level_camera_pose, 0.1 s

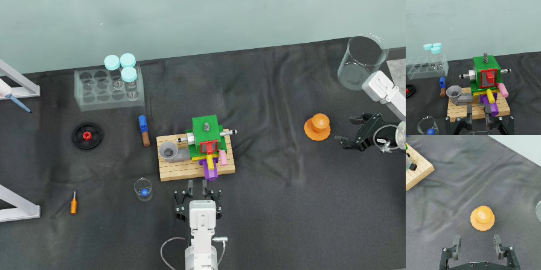R 316 972 489, -54 72 44, 63 0 78, 53. L -10 942 345, -5 24 97, 100 5 4, 19. Camera 1083, 0 90 44, 100 0 0
R579743372446572544563500578053 L497736336495524597600505504019

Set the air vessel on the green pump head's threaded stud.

R579749379442571539556499583054 L490734336500535594600505498019
